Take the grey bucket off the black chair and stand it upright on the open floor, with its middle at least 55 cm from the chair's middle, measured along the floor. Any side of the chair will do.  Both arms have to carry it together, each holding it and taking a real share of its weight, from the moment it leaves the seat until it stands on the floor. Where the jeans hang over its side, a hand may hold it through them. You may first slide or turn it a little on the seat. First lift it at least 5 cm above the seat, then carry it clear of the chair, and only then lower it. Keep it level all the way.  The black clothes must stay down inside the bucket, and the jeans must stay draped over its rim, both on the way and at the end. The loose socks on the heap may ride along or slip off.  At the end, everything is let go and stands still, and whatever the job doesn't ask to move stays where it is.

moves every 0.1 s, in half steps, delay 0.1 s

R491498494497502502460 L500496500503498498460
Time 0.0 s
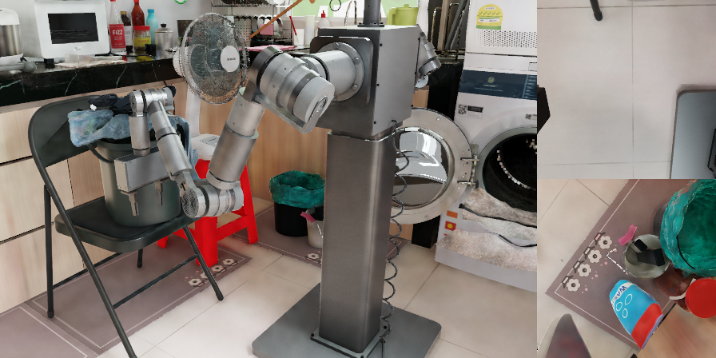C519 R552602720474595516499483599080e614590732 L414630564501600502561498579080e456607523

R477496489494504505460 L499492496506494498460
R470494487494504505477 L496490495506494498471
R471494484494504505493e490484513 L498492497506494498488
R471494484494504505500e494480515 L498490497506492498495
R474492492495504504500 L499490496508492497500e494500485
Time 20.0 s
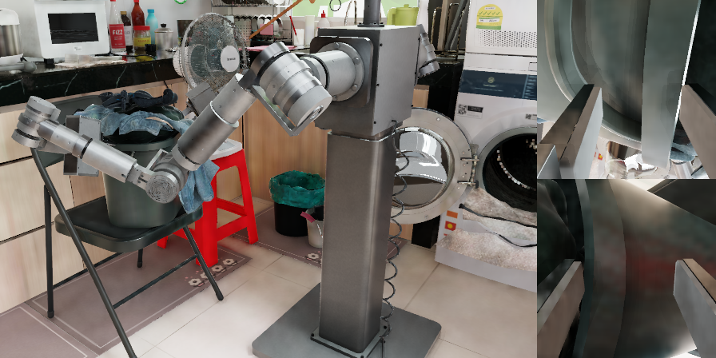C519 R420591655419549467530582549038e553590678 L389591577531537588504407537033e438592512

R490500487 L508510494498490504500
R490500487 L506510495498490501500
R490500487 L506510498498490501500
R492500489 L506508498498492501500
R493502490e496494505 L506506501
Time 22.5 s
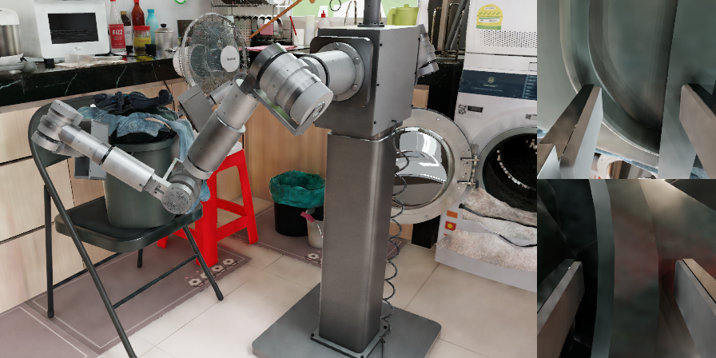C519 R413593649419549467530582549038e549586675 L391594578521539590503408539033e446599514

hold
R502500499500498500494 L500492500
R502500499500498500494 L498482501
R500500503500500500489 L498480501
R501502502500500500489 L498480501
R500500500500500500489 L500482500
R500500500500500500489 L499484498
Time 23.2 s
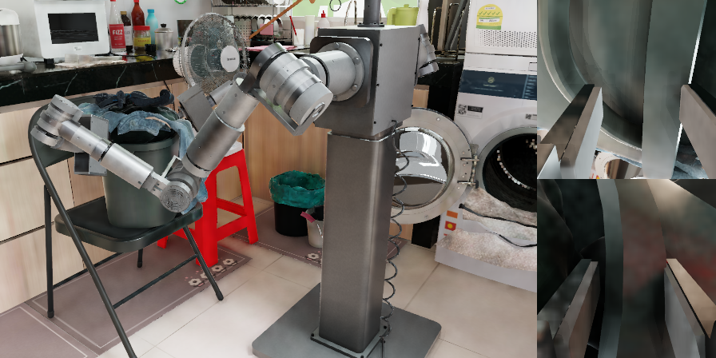C519 R413593649419549467529582550024e549586675 L391591578521539590502408540033e445598515

R500500500498500501494 L497488500
R500502500500500500494 L499496506
R500500500500500500494 L502502509
R500498500500500500504 L504504509
L503504508
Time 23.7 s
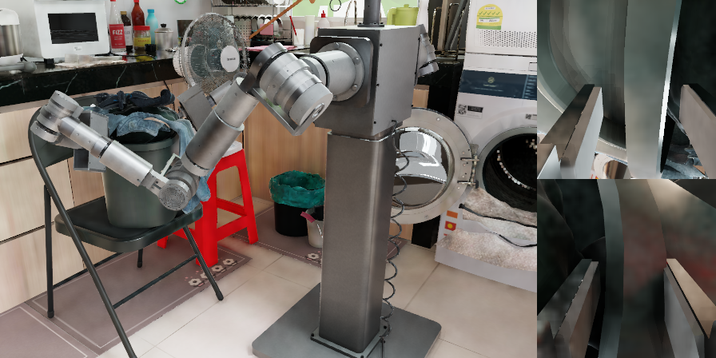C519 R413593649419549467529582550024e549586675 L391589579521539590503408539033e444598515

L502504509
L502504509
L502502503
L502502503
L502504506
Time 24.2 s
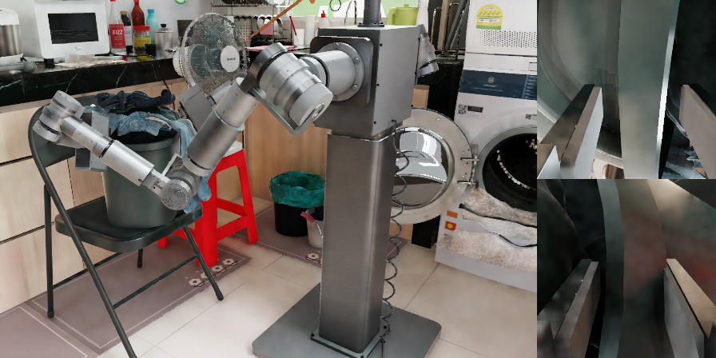C519 R413593649419549467529582550024e549586675 L391589581520539590503408539033e445598516

L502504506
L502502506
L502502503
L502504503
L502504506
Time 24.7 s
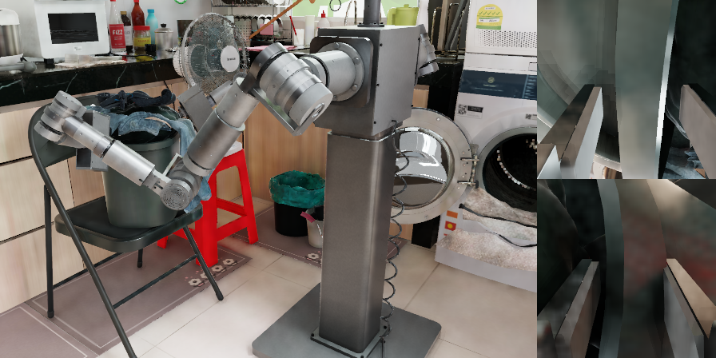C519 R413593649419549467529582550024e549586675 L391589582520539590503408539033e445598517

L502504506
L504504505
Re500498510 L504504505
Re500498510 L504504505
L502504506
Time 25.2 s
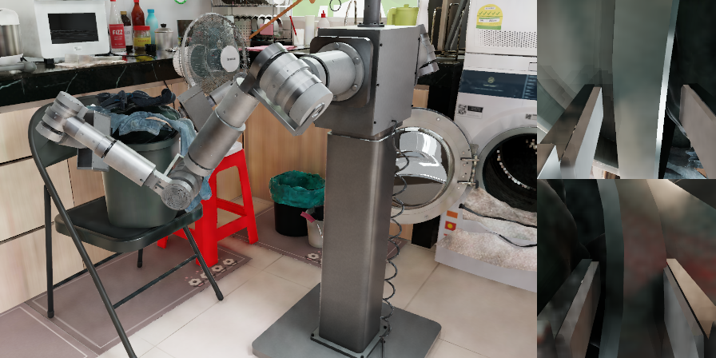C519 R413593649419549467529582549024e549586676 L391590583520539590503408539033e445598517

L502504503
L501502502
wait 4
L501502502500500500494
L502502503500500500494
L501502502500500500489
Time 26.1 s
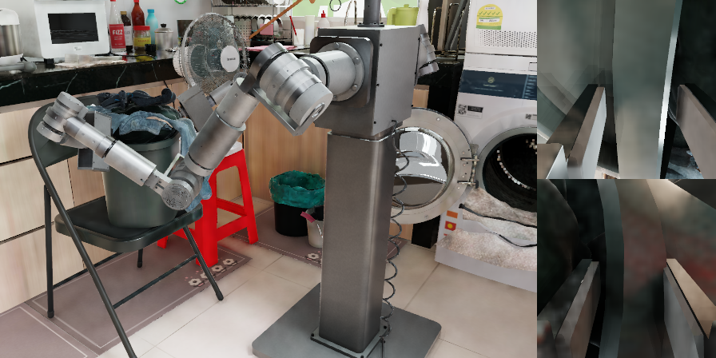C519 R413593649419549467529582549024e549586677 L391590584520539590503408539029e446598518

L503502500500500500489
L503498500500500500489
R499496498 L502496499500500500489
R500490500 L502490499500500500494
R502486499 L500486500500500500494
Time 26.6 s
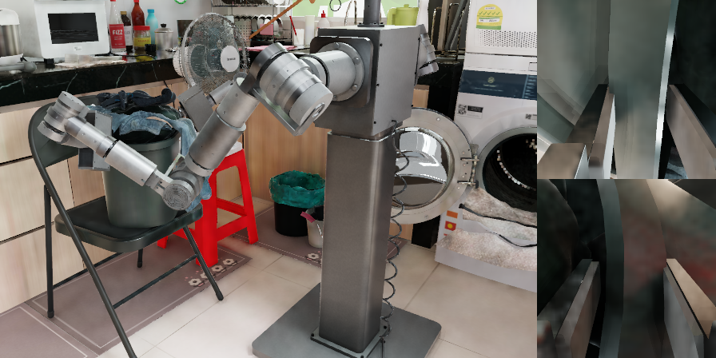C519 R413593649419549467529582550024e549586677 L392590584520539590503408539022e446598518

R500476497 L500480500500500500494
R499468498 L500472500500500500504
R498454497502500503500 L499460498
R498446497 L500454497503500500500
R499438496504498502500 L499448498
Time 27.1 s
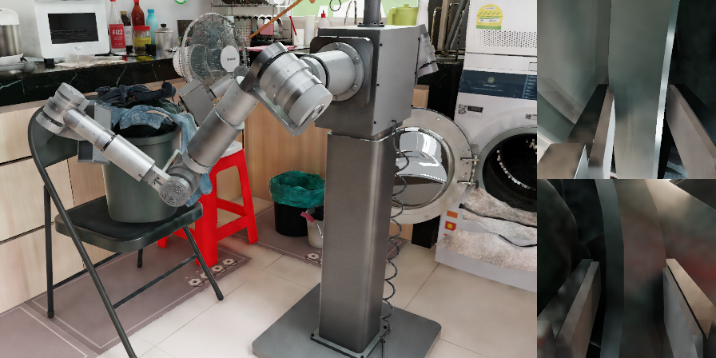C519 R414587649420550468530581550024e548583678 L392584583520539590503408539022e443596519

R499434496 L499446498504500502500
R498438497504500502500 L499448498
R498444497 L499454498
R498466497 L499472498
R499486498 L500490500
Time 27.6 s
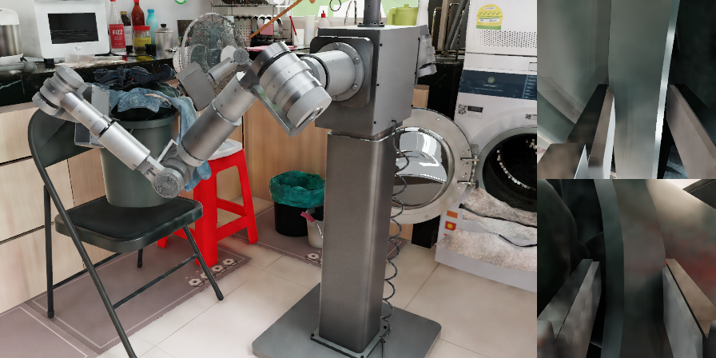C519 R414574648420551469531580551023e544576679 L392572583520537591503407537022e440592520

R500496497
R499496498
R500496500
R500496500
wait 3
R508500491 L507500492
R516500481 L514500485502500499500
R519502478 L516500481
R521502477 L517500480502502499500
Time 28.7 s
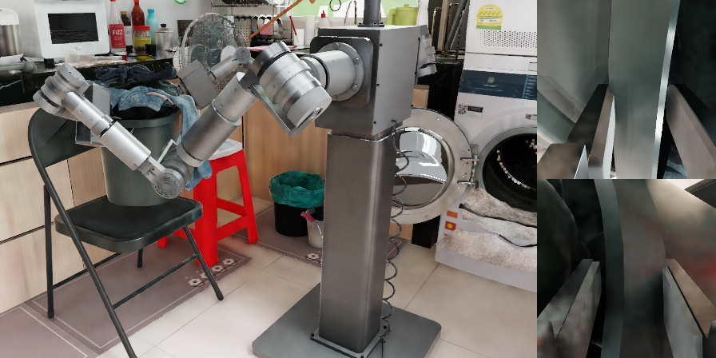C519 R416572646419550469530580552023e544577678 L395571580520537591504407537022e440592520

R521502477502500499500 L516500481
R521504477 L516500481
R519504478 L517498482
R516504481 L514500485
R516504481500498497500 L514500485
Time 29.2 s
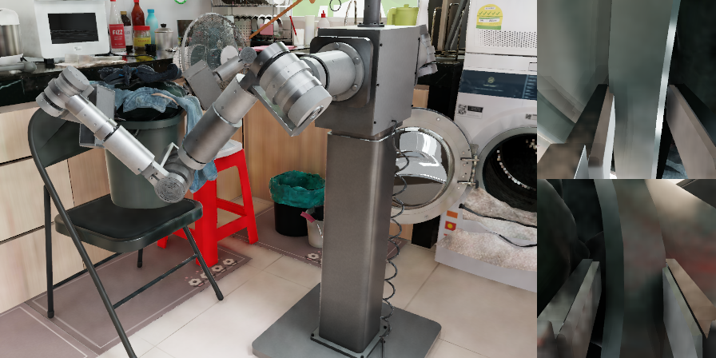C519 R421572641419550469530580552023e546581677 L399571575521536591504407536022e442594518

R519504478 L515500484
R519502478 L516500481502502499500
R521502477 L516500481
R521502477 L516500481e507512475
R521502477 L517500480e507514470
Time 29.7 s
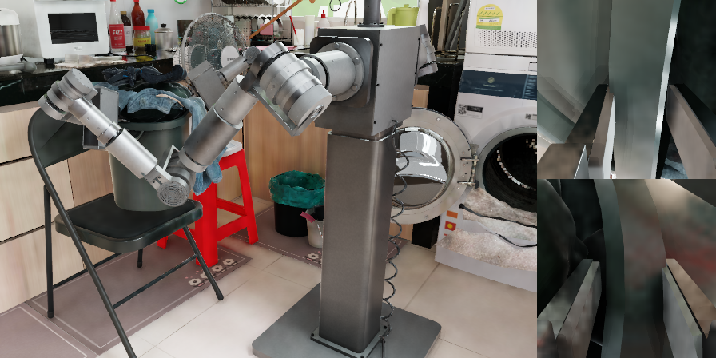C519 R425572636420551469531579552023e547583676 L403571571522535591504407536022e443596516

R522502476499498498500 L516504478
R516502481 L511502484
R514502482 L512500486
R519502478 L517500482
R521502477 L517500480e509512468
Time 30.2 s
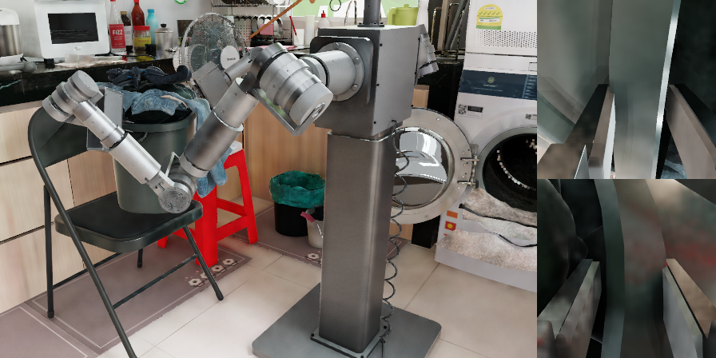C519 R430572632421552468531579552023e548585674 L407571566522536591504407536022e444598512

R521502477499498498500 L517500480500502500500e509512461
R521502477 L516506478
R521502477 L517502480
R521502477500500497500 L517502480
R516502481 L512502486
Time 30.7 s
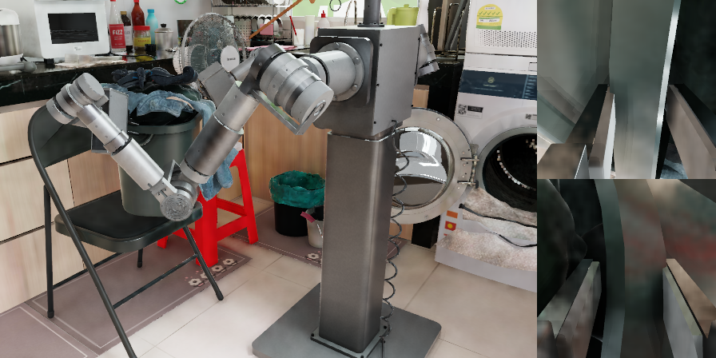C519 R436573626422553468532579552024e550587672 L412571561523536590504407536022e446601505

R516500481 L512500486e509510468
R520502480499498498500 L517500482e510510463
R521504477e504504505 L519504478
R521502477e502504506 L517502480
R520500480 L517500480
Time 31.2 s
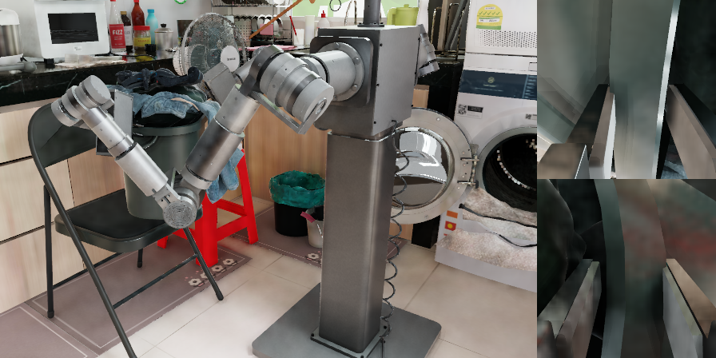C519 R441573621422554467533579552023e550589671 L416571556523536590504407536022e449603500

R521500477499498498500 L517500480500502500500
R521500477 L517500482e512508466
R515502484 L512502486e512508466
R516502481 L512506483
R519502478499498498500 L517502482
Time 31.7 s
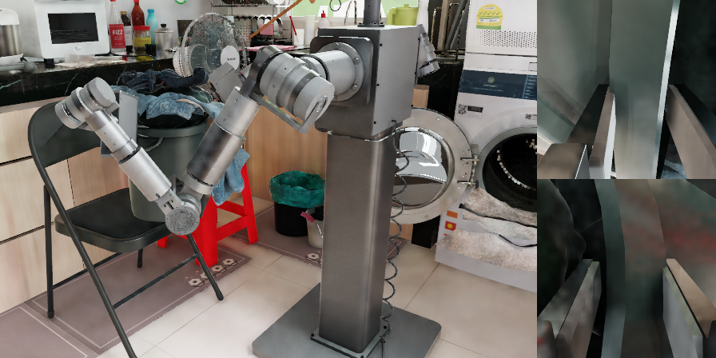C519 R445573616423554467533579552024e551590670 L421571552524535590505407535021e451604494

R521500477e500500507 L518500481
R521500477499498498500e499498508 L517500480
R522500479 L517500480e516508468
R522500479499496498500 L518500481e518508464
R521502477 L519504478500500500500
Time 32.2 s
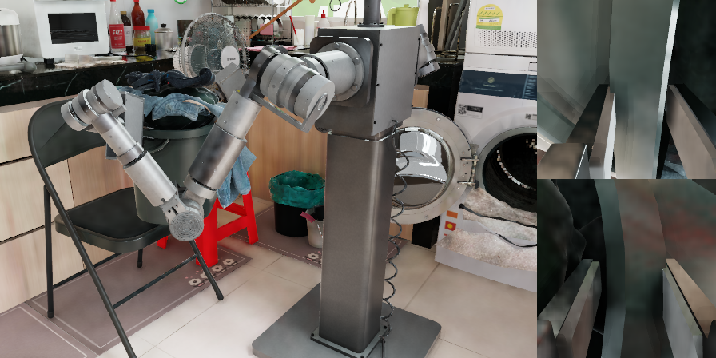C519 R451573611424555465533579551024e551590670 L426570547524535590505407535021e453606490

R517502482 L514502485
R517502482 L512502486
R520500480499498498500 L517500482
R521500477e498496504 L518500481e516504471
R519500478499498498500e496496505 L518502481e516504468
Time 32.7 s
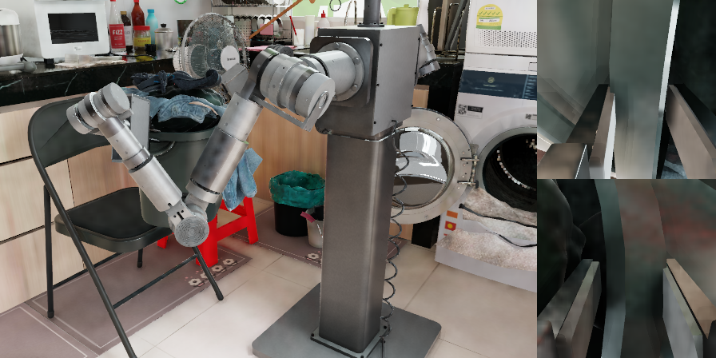C519 R455573607425555463533579551024e552591668 L430570543524535590505406535021e456607486

R520502480500496497500 L520504480
R522502479 L518502481
R522500479499498498500 L518500481
R517500482 L514500485
R517500482499498498500 L514502485
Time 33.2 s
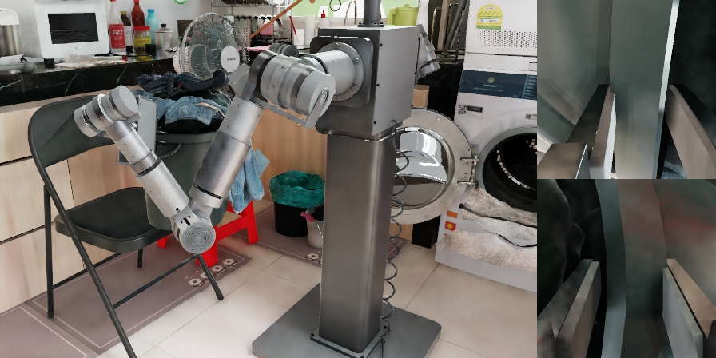C519 R461573602427557462534579552024e551591668 L435570538524535590505406535021e460608480

R520502480499496498500 L517502482e519504471
R522502479499496498500e498498504 L520502483e522504469
R522502479498496497500e498496504 L520504480
R522500479 L520502480
R522500479499496498500 L520502480
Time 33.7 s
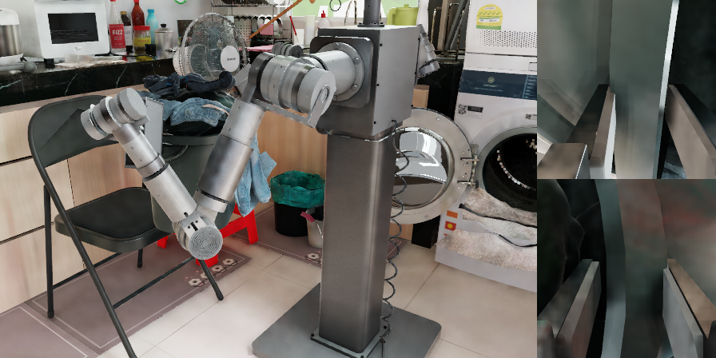C519 R466573597429557459534579551024e551591667 L440571533524535591505406535021e464609475

R521502477 L518502481
R515502484499498498500 L512500486
R514506482498496497500 L512504486e519502476
R516508478e500500503 L514508482e525504474
R518510477498496497500e500500503 L515514479
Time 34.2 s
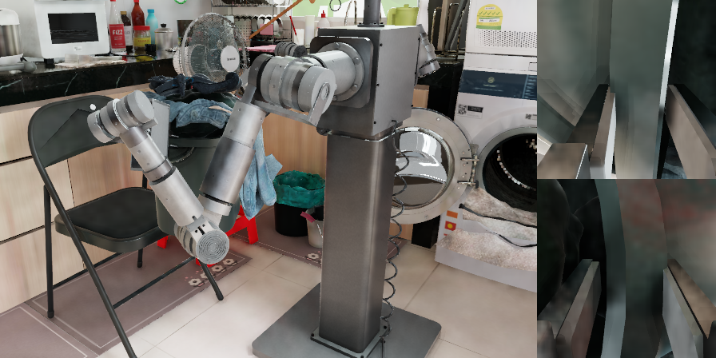C519 R470574593431558457534579551024e552592666 L443571529524535591505406535021e467609472

R516510478 L513512478
R515510476498496497500 L515510479501502502500
R517510475498494497500 L515510479
R518510477498496497500 L515510479e531502472
R512508483 L509506486e529500469
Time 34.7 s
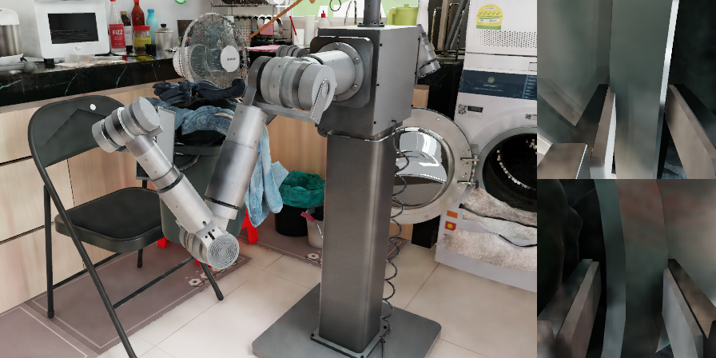C519 R475577587435559453534579552024e552593665 L447574524524534591507406534021e473611468

R507512482498498497500e499498506 L506514485
R505518479498496497500e499500508 L504518482
R506522481500496497500 L501520482
R507522480500496497500 L502520483
R506522478498496497500 L502520483e531500477
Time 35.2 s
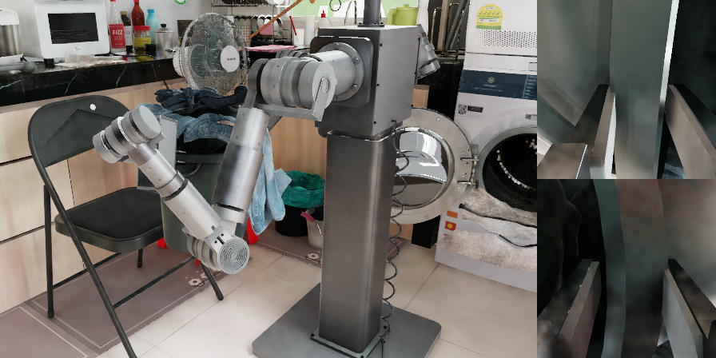C519 R476581583437560451535578551024e553594665 L449578519525535590506406534021e478611465

R506522478498496497500 L501520482e535498469
R506522478498496497500 L505522479
R504514485e500500507 L504514485
R500516487499496498500e498498511 L497516490
R495522486499496498500 L494522489e521498482
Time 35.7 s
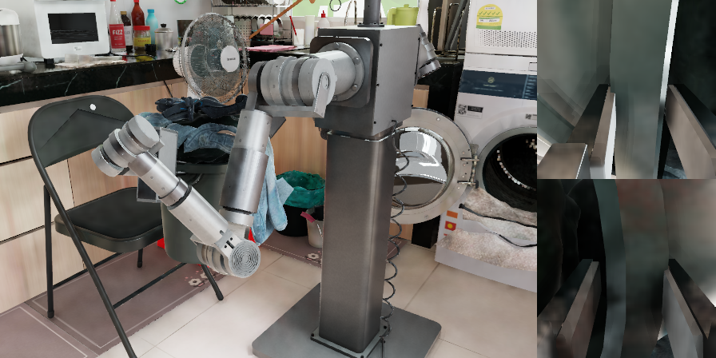C519 R477586577441561447535578551024e555596664 L449583515525535590507406534021e484611461

R496526485499498496500 L493524488502502499500e524496475
R498526484 L496526485
R497524482498496497500 L495524486
R497526482e504504505 L493522488
R496526485498498497500e503502508 L493522488e517494480
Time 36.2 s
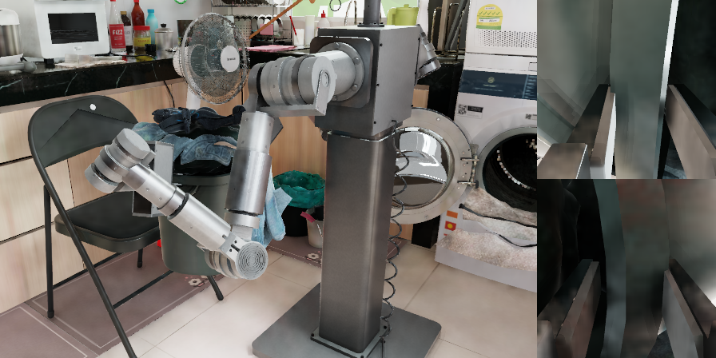C519 R476592574444562445536578551024e556597664 L447590511525535590506406534021e487611458

R497520490 L496516491e520490473
R496520491499498498500 L497520490
R494524489 L493524490
R493526488499496498500 L493526490
R495526486 L492524489500502500500e510492483
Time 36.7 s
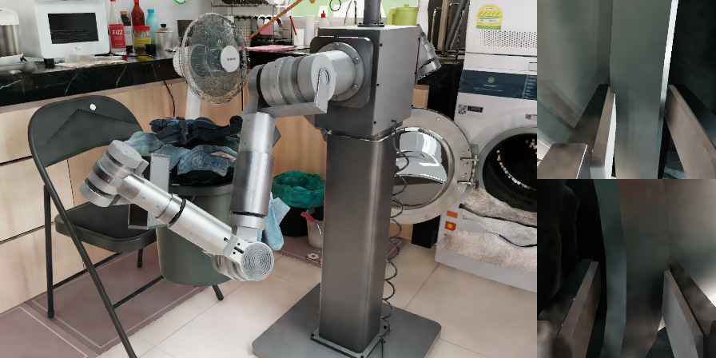C519 R475598571446562443536578551024e557598664 L445595509525534590506406534021e490610456

R495526486498498497500 L490524490e511490477
R495526486e498498507 L493526490
R493526488499498496500e496496508 L493526490
R495520494 L494518492
R498520491499498498500 L497518492e509492486
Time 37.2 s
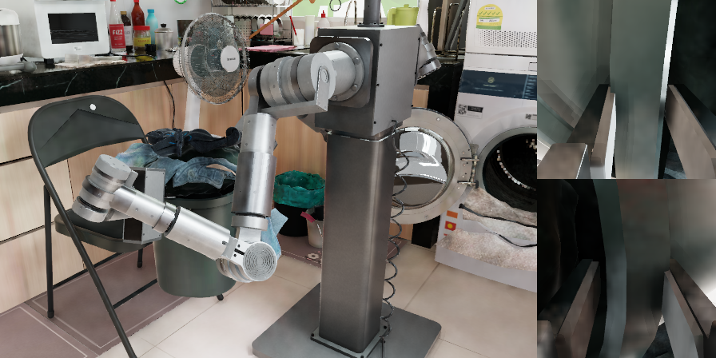C519 R473604568448563442537578550024e557599664 L443601506526534590506406534021e491609454

R499524488 L497522492e511492482
R499528488498498497500 L497528490500502500500
R499528488498496497500 L497526490
R499528488 L497526490
R499528488499498498500 L498526491
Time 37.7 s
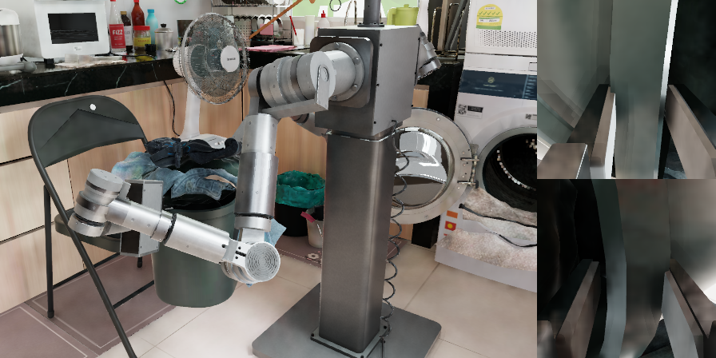C519 R473610565450562440537578550024e559601663 L442608504526534590507406534021e493609452

R500528487498496497500 L497526492e508494487
R501522492 L498520494e507490482
R504520492 L504520492
R504524489499498498500 L503524490
R504528489 L504526492
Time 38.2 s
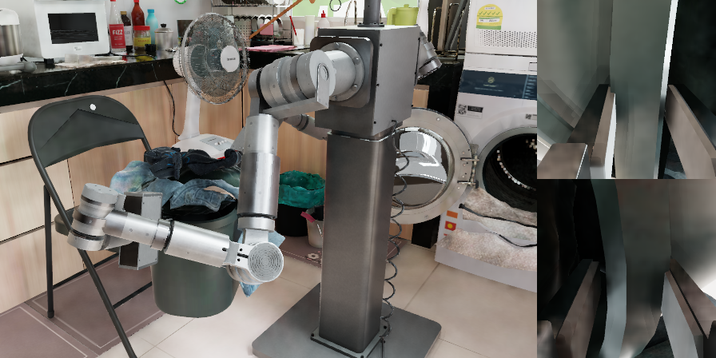C519 R473616563452562438537578550024e561602662 L441613502526534590508406533021e494608451

R506528491499496496500 L504526492
R506528491 L504526492
R504528492499498498500 L504526492
R507528490498498497500 L504526492e507494490
R506522491 L504520495e506494488
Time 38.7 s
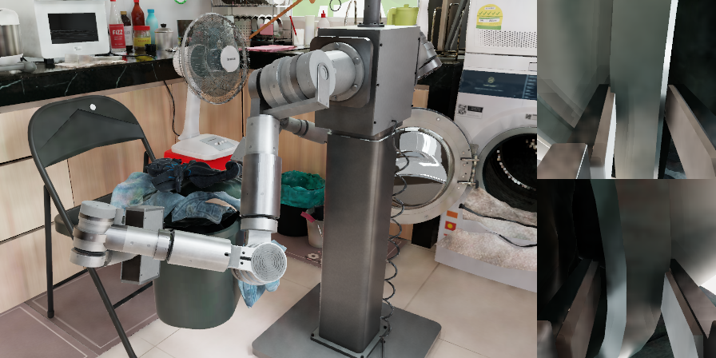C519 R474623561456563436538578550024e563604660 L442621500526534590508406533021e496609451

R507522492499498498500 L508520494
R510524493 L508524494
R512528493499496498500e522518483 L511526494
R512528493e523518481 L511526494
R513528490498498497500 L510526493
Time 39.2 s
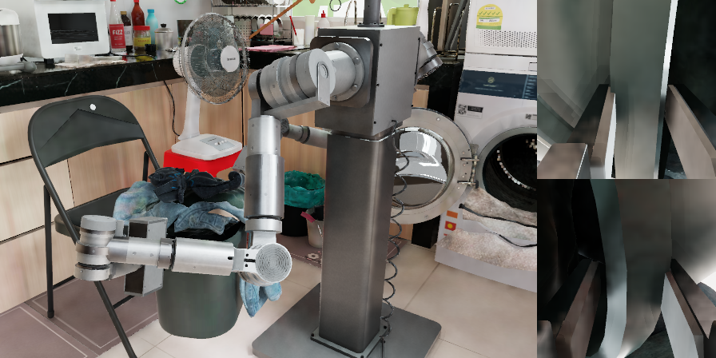C519 R476629559458563435537578550024e566607659 L444626499526534590508406533021e498609451

R513526490 L510524493
R511528492498496497500 L511526494
R508522494 L509520496
R509520496e518512484 L510518497
R515522494499498498500e524516482 L514522495
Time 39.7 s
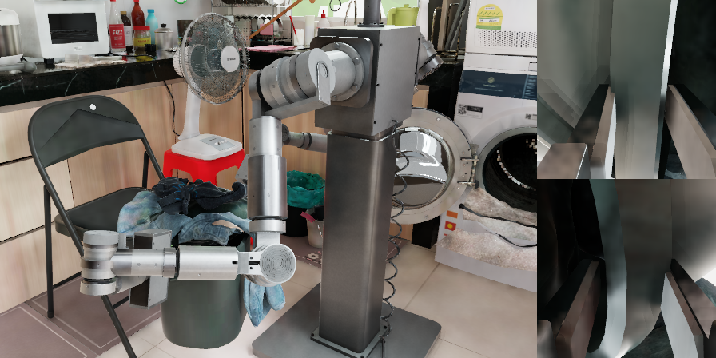C519 R478635558460562433537578550024e569609657 L446632497526534590508406534021e501610452

R518526491 L516524495
R518526494499498498500 L516524495
R516526495498496497500 L516524495
R516526495 L515524496
R516526495e522512483 L515524496
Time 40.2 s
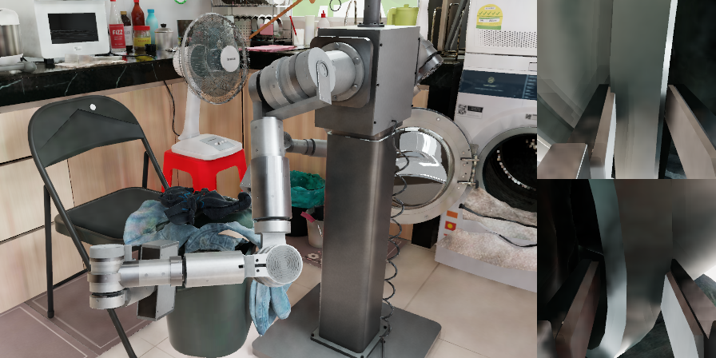C519 R483642556463562431538578550024e574613655 L450639496526534590508406534021e504611452

R514520495500498497500e520510480 L512518496
R515520494 L513516498
R515522494499498498500 L515520496
R518526494 L518524497
R518526494499496498500 L518524497502500499500
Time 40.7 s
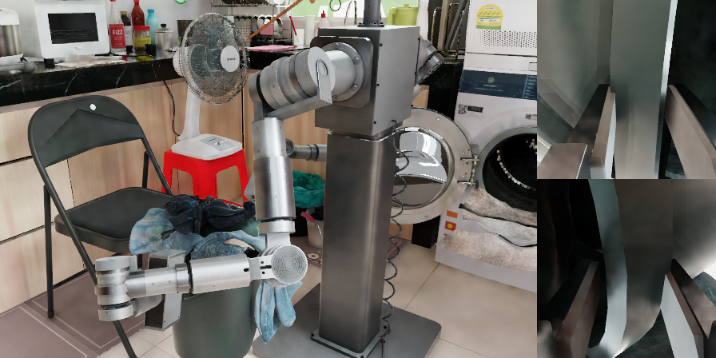C519 R486647555465562430538578550024e578615652 L453644495526535590508406534021e507611453

R519526496 L518524497
R518526497499498498500e522510483 L518524497
R519526496e523510481 L518524497
R515518494498498497500 L513516498
R512520496 L510518497
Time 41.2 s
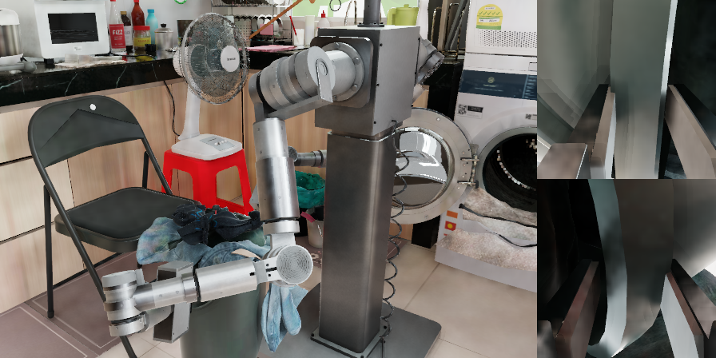C519 R490653555467562429538578550024e583617651 L457650494526534590507406533021e509612454

R512524496 L513522498
R516526495499498498500 L515524496
R516528495 L515526496502498499500
R515528496500498497500e518506481 L513526498
R515528496e519506478 L513524498
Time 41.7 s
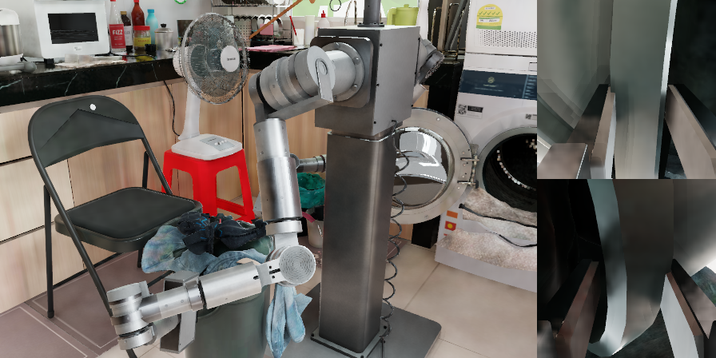C519 R493659554469562428538578550024e585618650 L460656493525534591507406533021e510612454

R515526494499498498500 L513524498
R514520495 L512518499
R510520497 L512518499
R512526496499498498500 L510524497
R514528495 L510526497
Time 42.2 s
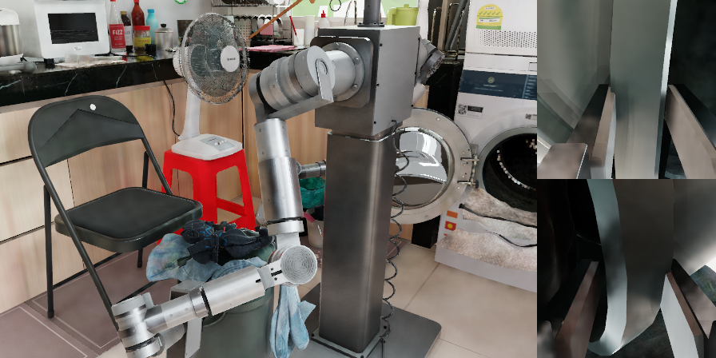C519 R495664553470562427538578550024e588619648 L462662493525534591507406533021e511612455

R512528496 L512526499
R512528496499498498500e513502480 L510524500
R512528496e513502480 L510526500
R512528493 L510526497
R511522494499498498500 L507518500
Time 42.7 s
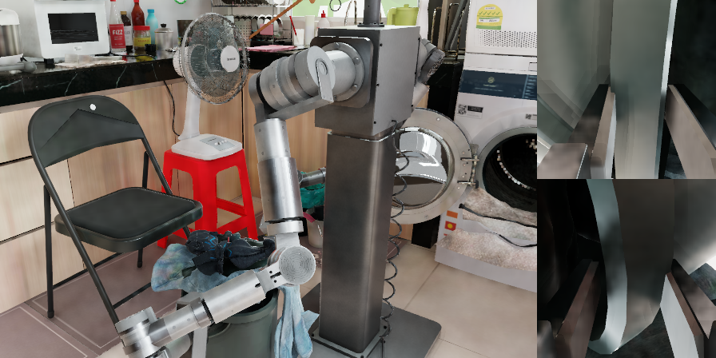C519 R498672553471561427538578550024e591620645 L465669492525534591507406533021e510613455

R509522496 L506518498
R508524497 L506524498
R509526496 L507526500
R509528496500498497500 L506528501
R509528496 L504528499
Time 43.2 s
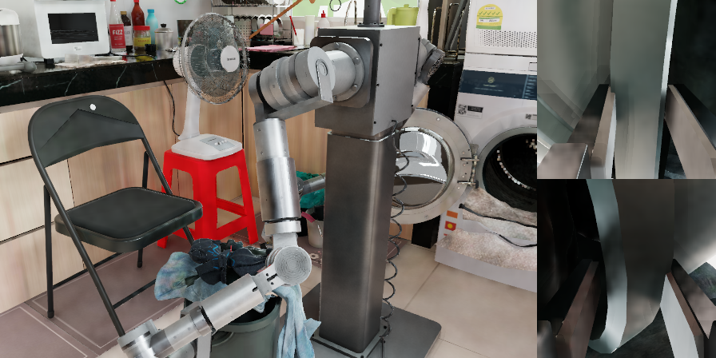C519 R499678553472561426538578550024e592620644 L467675492525534591507406533021e508613456

R508528497 L504526499
R508526494e506498481 L506522498
R506520495e504498482 L504518499
R506518495 L503518500
R505520496 L503518500
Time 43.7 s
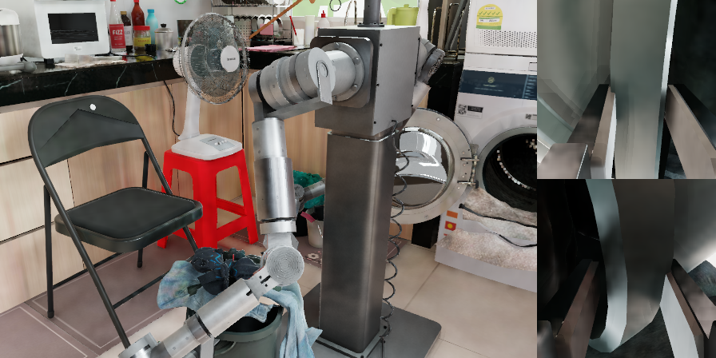C519 R501685552473562426538577551024e592620641 L468682492525534591507406533021e505613456

R505518496 L503516500
R505516496 L502516499
R503514498499498498500 L500514500
R503514498 L500512500
R502512496 L500510500
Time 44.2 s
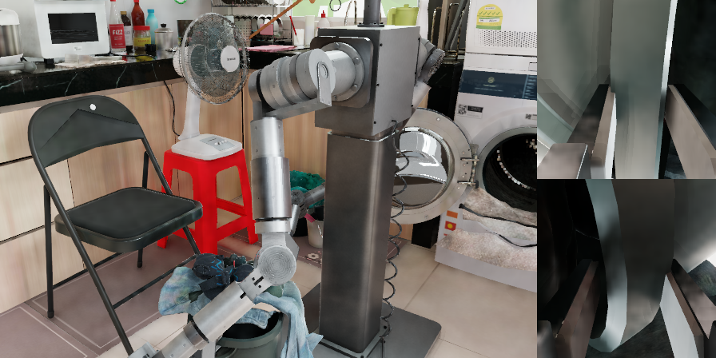C519 R501689552473561426538578550024e592620640 L468686492525534591507406533021e501613456

R502510496 L500510500
R503508498 L501508502
R505508496 L501508502
R503508498 L500506500
R502508496 L502506499
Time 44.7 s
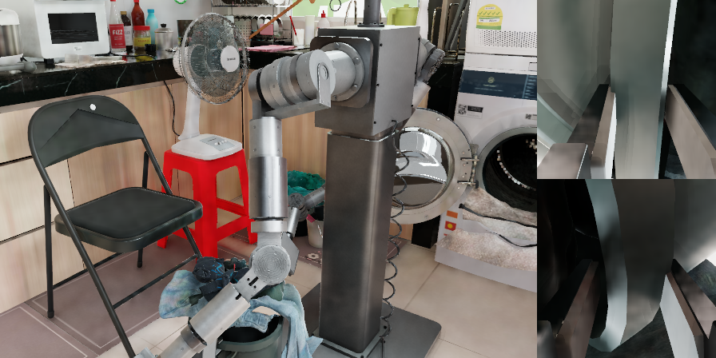C519 R501692552474561426538577550024e591619639 L468689492525534591507406533021e499613456

R502506496 L502506499501498502500
R505504496 L500504500
R503504498 L501504502
R502504496 L501504502
R502504496 L500504500
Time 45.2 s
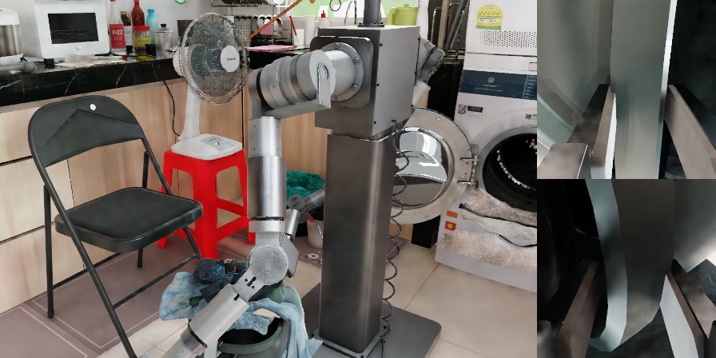C519 R501693552474561426538578551024e591619638 L468690492524534591508406533021e498613457

R503504498 L500504500
R503504498 L500504500
R502504496 L502504499
R502504496 L502502499
R503504498 L501504502
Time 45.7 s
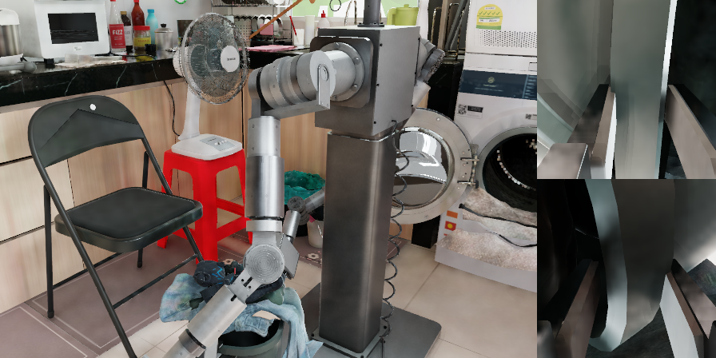C519 R501695552474561426538578550024e591619638 L468692491524534591508406533021e496612457

R503504498 L501504502
R503506498 L500504500
R502502496
hold
hold
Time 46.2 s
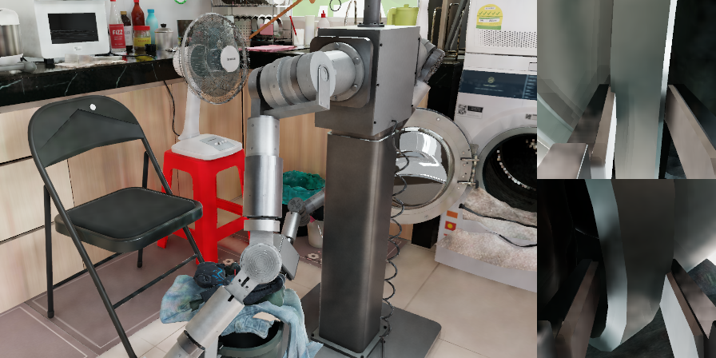C519 R501695552474561426538578550024e590618637 L468693491524534591508406533021e494612457

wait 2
R502502499 L503500500
R503504498 L503502500
R502502496
R500502497 L500502500
R500502497 L500504500
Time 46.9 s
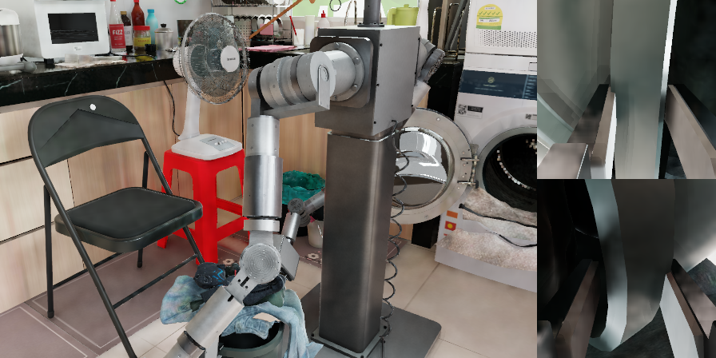C519 R502696552474561426538577551024e590618637 L469693491524534591508406533021e494612457

R503502498
R503502498 L500502500
R503504498 L500504500
R502502496 L500502500
R502502496 L500502500
